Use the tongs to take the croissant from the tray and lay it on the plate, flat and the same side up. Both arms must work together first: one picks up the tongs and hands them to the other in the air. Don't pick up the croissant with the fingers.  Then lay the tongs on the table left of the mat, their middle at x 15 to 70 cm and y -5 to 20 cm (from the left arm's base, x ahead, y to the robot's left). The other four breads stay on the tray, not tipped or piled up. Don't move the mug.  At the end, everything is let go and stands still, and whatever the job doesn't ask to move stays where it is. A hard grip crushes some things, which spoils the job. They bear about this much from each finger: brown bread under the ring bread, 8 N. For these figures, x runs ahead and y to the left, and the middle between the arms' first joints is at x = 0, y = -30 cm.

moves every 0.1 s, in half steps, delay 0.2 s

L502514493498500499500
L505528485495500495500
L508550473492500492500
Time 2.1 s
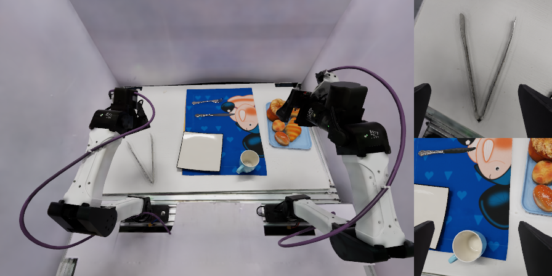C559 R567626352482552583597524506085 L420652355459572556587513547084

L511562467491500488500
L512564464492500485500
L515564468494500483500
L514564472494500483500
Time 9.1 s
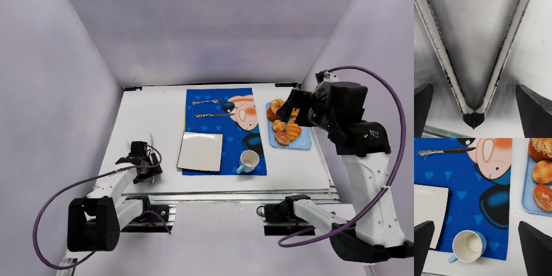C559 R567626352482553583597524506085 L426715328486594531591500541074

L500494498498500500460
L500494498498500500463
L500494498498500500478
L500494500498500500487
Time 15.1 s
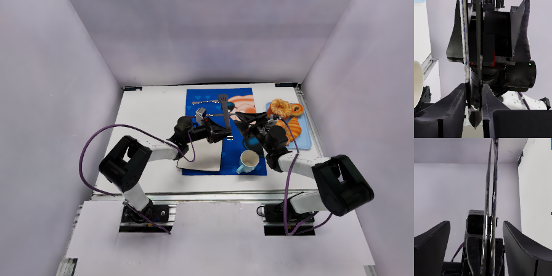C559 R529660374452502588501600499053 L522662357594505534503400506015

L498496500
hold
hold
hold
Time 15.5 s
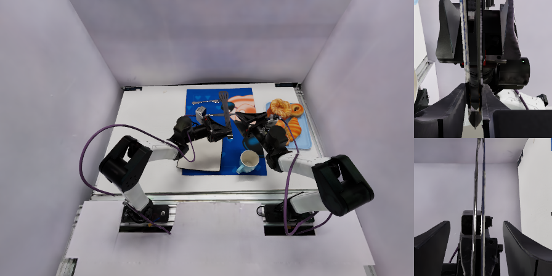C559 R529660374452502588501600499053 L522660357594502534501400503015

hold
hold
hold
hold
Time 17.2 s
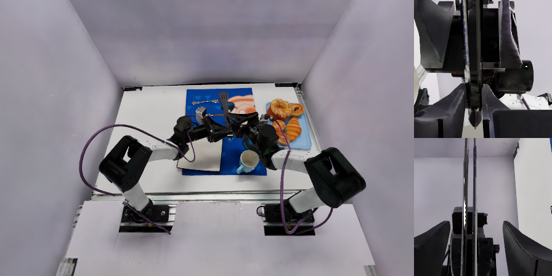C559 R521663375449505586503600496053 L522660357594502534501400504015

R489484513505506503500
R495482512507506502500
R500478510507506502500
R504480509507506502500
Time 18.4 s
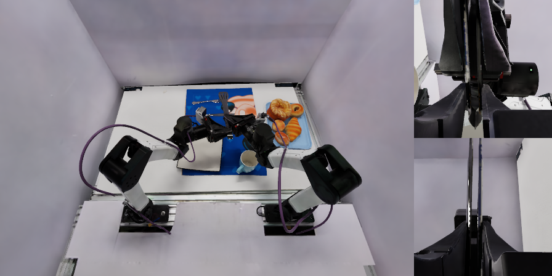C559 R517661377450504587502600497015 L522660357594502534501400504015

R505494505
R505496503
R505496503
R505498503
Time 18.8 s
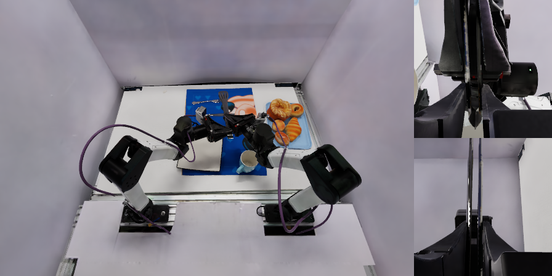C559 R517661377450503587501600498015 L522660357594502534501400503015

R505498503
R505498503
R505500503
R503500503
R503500503
R503500503
R505500503
R502500501
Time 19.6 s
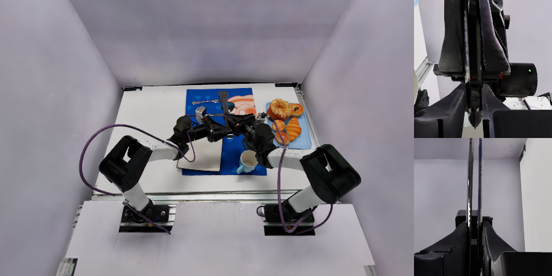C559 R517661377451502587501600498015 L522660357594501535501400502014

hold
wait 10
L500502500498500500514
L500502500498500500512
L501502498498500500511
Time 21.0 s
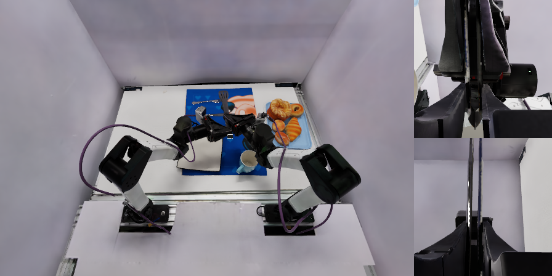C559 R517661377451502587501600499015 L522660357594502535501400502015

R492498492497492503490 L500494500
R487498491495490505490 L500488500505500497500
R487498489495488505490 L500490500505500497500
R489498490495490505490 L500488500505500497517
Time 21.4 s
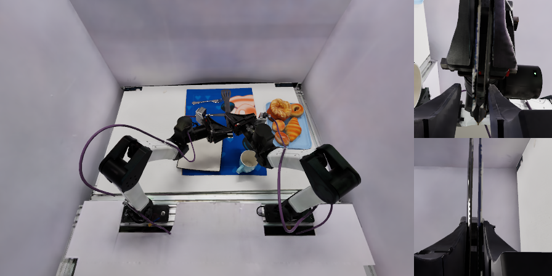C559 R519661378455502589504600500015 L522662357594505534503400505026

R489498490497490503490 L500490500505500497517
R492500492497492503490 L500490502505500497513
R495500495 L500490500
L500492500
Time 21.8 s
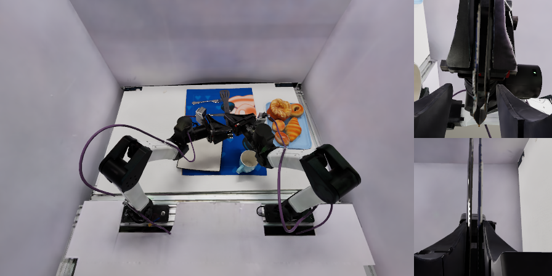C559 R518661377452502588502600499015 L522661357594504534503400505042

L500496500
R502496501
R519494502 L482500500
R535494502 L465502500
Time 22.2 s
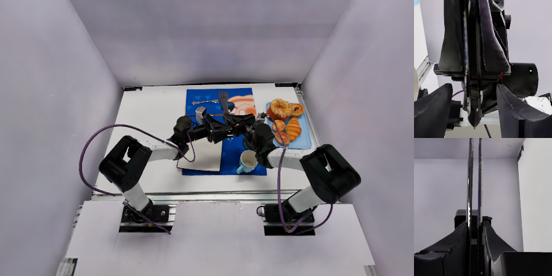C559 R517661377450503587502600498015 L522660357594502534501400503043

R561496498502504489490 L439498494501498504500
R575504488499504478490 L416496491502496508500
R581518477493502463490 L409492483507494521500
R582534472490500449490 L411494474511494536500
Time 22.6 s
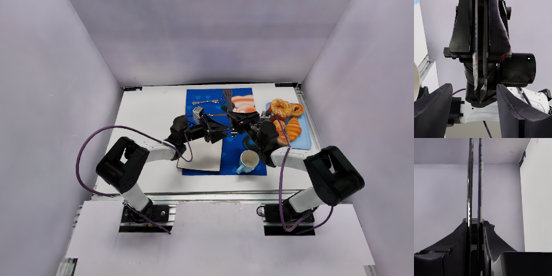C559 R523658379453502588502600499015 L517659357594502535501400502043

R579552471486500442490 L415504465510494549508
R577568471481500437490 L415520461507494556508
R575574472478500435490 L414534465502492559509
R578568473478500433490 L414538469500490562500
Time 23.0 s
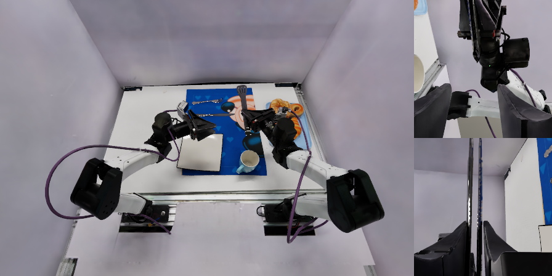C559 R538654376458508590518598500015 L504649354591505540510401490047

R579554477482500434490 L414532469500490562506
R581544477485498436490 L412526466502490561500
R581542477485498436490 L406524467502488561507
R582544474485498436490 L404524467502486561500
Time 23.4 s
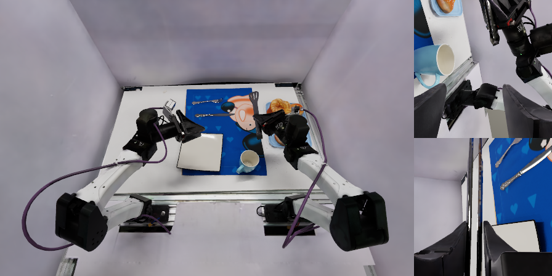C559 R551659374466525591544590492015 L491647349586522546533407483055

R582542474485498436490 L403524466502486561506
R584540474485498436490 L403522464502486561500
R585536476485498438490 L400520462502486561506
R587532477485498438490 L399516463502486561500
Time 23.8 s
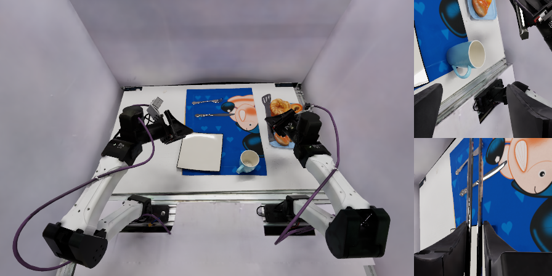C559 R564662371477537590565574486015 L479644345575536555555420478063

R591530478487500437514 L398514461502488561507
R593528478487500437512 L398512459504488561500
R596526479487502435524 L397512457504488559506
R596522479489504435511 L399510456504488559500
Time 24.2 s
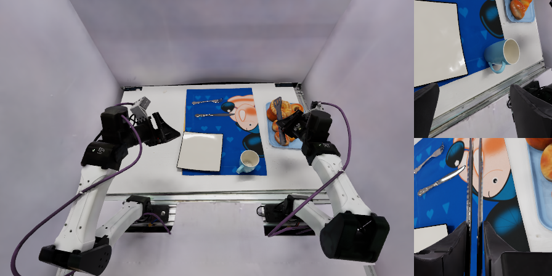C559 R577664368488546588582555483021 L465640341560548564574438476070

R598520481489504435519 L399506456504488559506
R601518482489504435511 L401500458504488559500
R599516483489504437515 L404502461503490555506
R587514485488504443508 L415506463499490549500
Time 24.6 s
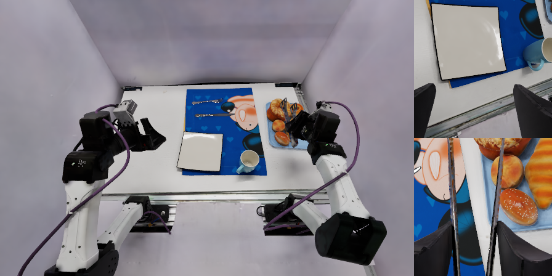C559 R590666365503550586593531479046 L452636335543553573589460477076

R573512489490502451505 L428508466498494542500
R552510492491502463500 L454510472495498530500
R536510496494502475500 L462508478493500524500
R520510499496502482500 L469508481494500520500
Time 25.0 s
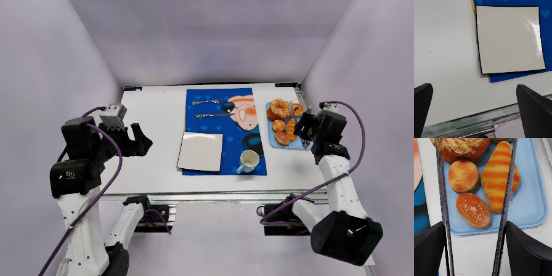C559 R601667363516551585597509477058 L440634331526555579596481481081

R516510500497502488500 L467504481494498518500
R513510501498502490500 L475504483495500515500
R513510501498502492500 L484502483495502514500
R511510502499502494500 L488502484496504511500
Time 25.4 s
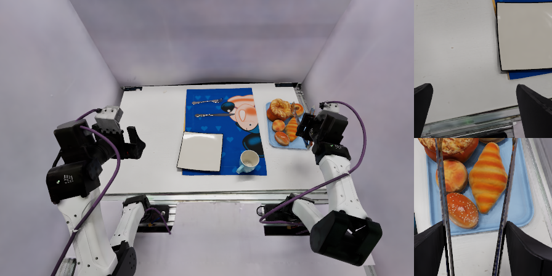C559 R603667363519551584597503477058 L434634330518556581598492484081

R506510501 L486500485496502509500
R504514499 L482500486496500509500
R500514498 L491502488495502505500
R500510498 L500506490494504501500
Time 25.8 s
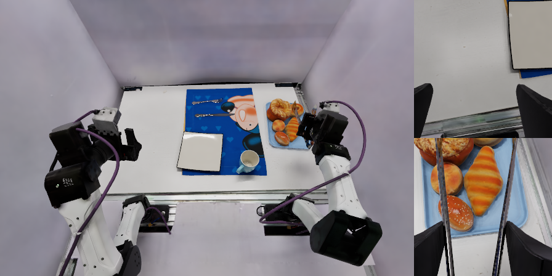C559 R604667363521549584597500476058 L431633329513556582599498485081

R498506500 L506506490494506499500
L506506492491504498500
L506508492491504496500
L504508493491502496500
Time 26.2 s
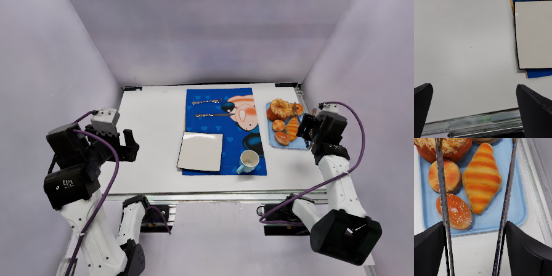C559 R604668363521550584597499476058 L430633328512555582599502485081

L503508495491502496500
L502508500493502498500
L500506502495500497500
L500504502
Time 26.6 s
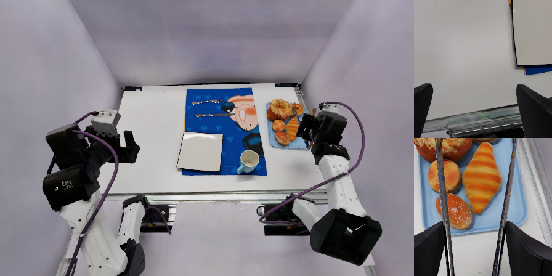C559 R605669363521551584597499476058 L431633327513557581599501484081

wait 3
R501500496490500502500
R501500494481500505500
R502500489465502508500
R501494485457502510500
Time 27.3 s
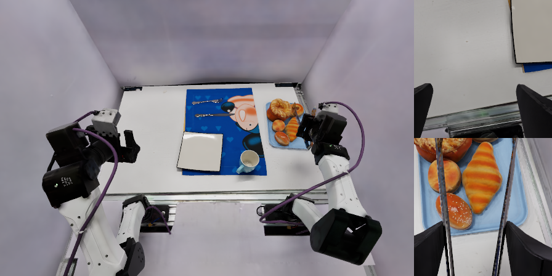C559 R604669363521552583597499476058 L430634327514558580599500483081

R501494479449502512500
R501504469444504513500
R499514461440504516500
R498518457436504515500
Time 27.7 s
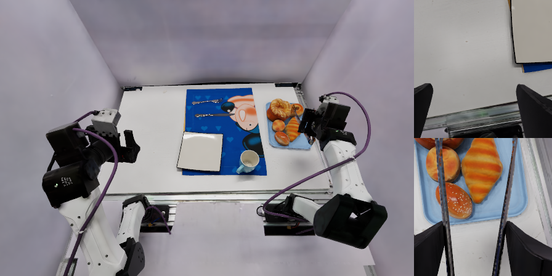C559 R605668364518566573597500476058 L431634327514558580599499484081

R497526451442504514500
R498528449447502513500
R497542451459502510500
R498550459471502507500
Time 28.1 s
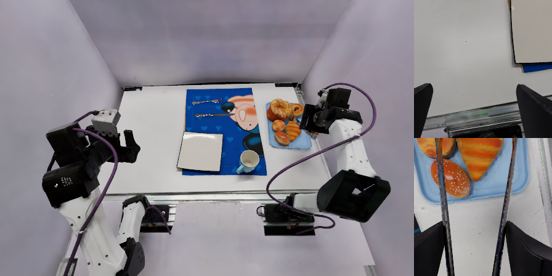C559 R606670364514583554597500475058 L431634327514558580599499484081

R500552473480500503500
R501558479484500502500
R507558488488500501500
R511552495492500500500
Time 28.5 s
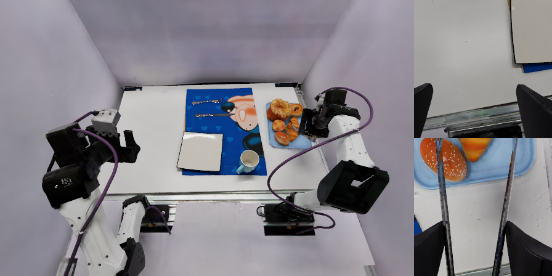C559 R606676360512589544596501473058 L431634327514558580599499484081

R515542503
R514534509
R510524506
R508520506
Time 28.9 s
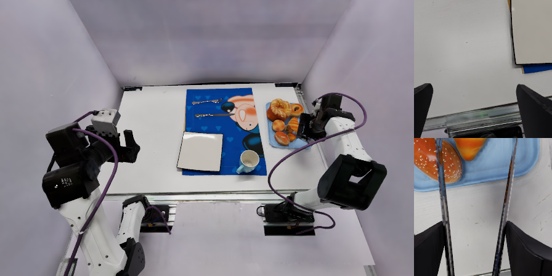C559 R607683360511591541596500472058 L431633327513558581599499484081

R507518504494496499500
R507516504494498501500
R510514506494498501500
R508508508
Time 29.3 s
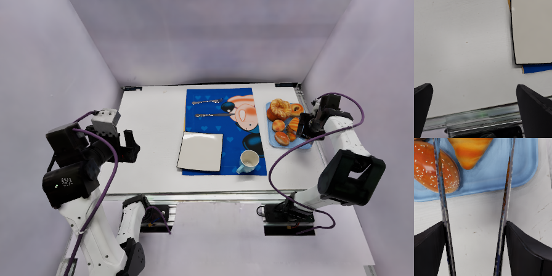C559 R608686363512590541596500473058 L430634327513558580599499484081

R507502513
R505498513
R505494511
R503492505
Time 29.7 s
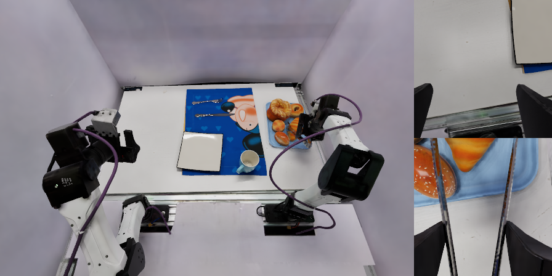C559 R610689364511591540596500472058 L430634327513558580599499484081

R502490501
R502490500
R500490500
R500492498
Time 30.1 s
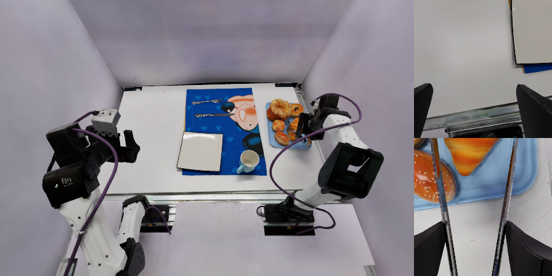C559 R610689365512591540596500472058 L430634327513558580599499484081

R497498495
R496502491
R495506489
R496504493
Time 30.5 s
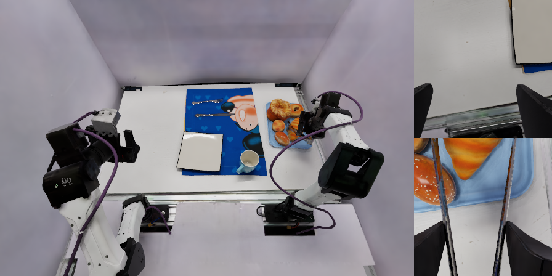C559 R611687366512590541596499473058 L430634327513558580599499484081

R497502495
hold
hold
hold
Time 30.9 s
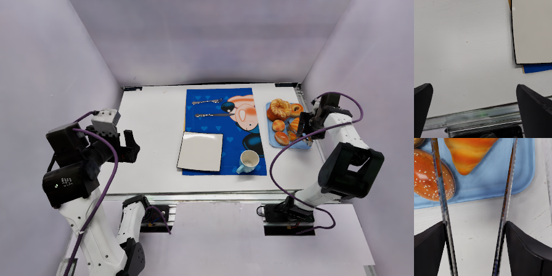C559 R610688365511591539596499473058 L430634327513558580599499484081

hold
R497504503
R493508504
R493508504
R497508503
R497508503
R497508503
R497508503
R497508503
R497508503
R496508501
R496508501
R496506499
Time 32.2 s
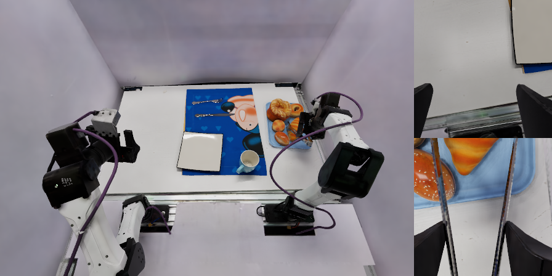C559 R610688365511591539596499473058 L430634327513558580599499484081

hold
hold
hold
hold
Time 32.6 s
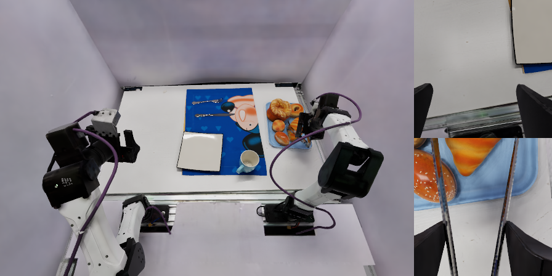C559 R610689365511591539596500473058 L430634327513558580599499484081

R500500498500500500487
R500500498500500500487
R500498498500500500489
R500498500500500500495
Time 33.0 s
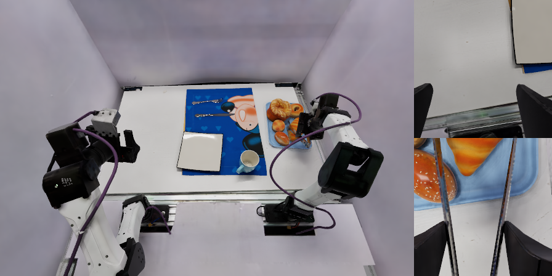C559 R610689365511591539596500473053 L430634327513558580599499484081

R500498500500500500495
R500498500500500500495
R500468500500500500505
R500438500
R500438500
R501446504
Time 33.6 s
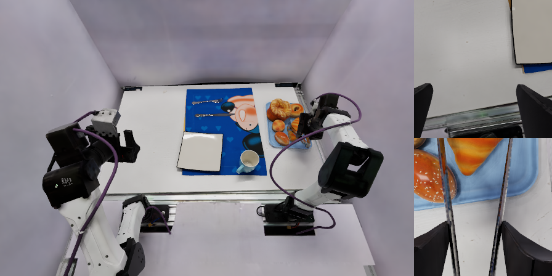C559 R610689365511591539596500473050 L430634327513558580599499484081

R500470500
R499480494
R500480500
R501478504
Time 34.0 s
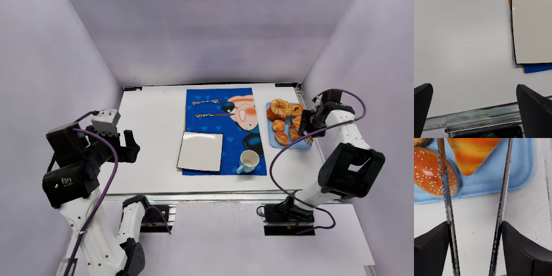C559 R610684365511592538596500473050 L430634327513558580599499484081

R502478508505500497500
R502484508
R501490504
R502494500
